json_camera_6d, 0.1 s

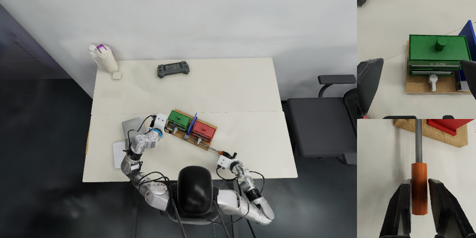R 247 194 1062, -31 -39 87, 37 -89 -27, 16. L -57 9 969, 35 -47 81, 91 39 -16, 79. Camera 1104, -1 -34 -94
{"right": {"position": [0.247, 0.194, 1.062], "rotation": [-0.875, -0.234, -0.423, 0.367, -0.892, -0.265], "gripper": 0.016}, "left": {"position": [-0.057, 0.009, 0.969], "rotation": [0.244, -0.791, -0.560, 0.906, 0.393, -0.159], "gripper": 0.079}}

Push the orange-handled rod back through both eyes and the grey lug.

{"right": {"position": [0.241, 0.191, 1.063], "rotation": [-0.882, -0.227, -0.413, 0.359, -0.892, -0.276], "gripper": 0.000}, "left": {"position": [-0.057, 0.009, 0.969], "rotation": [0.244, -0.791, -0.561, 0.906, 0.392, -0.159], "gripper": 0.080}}
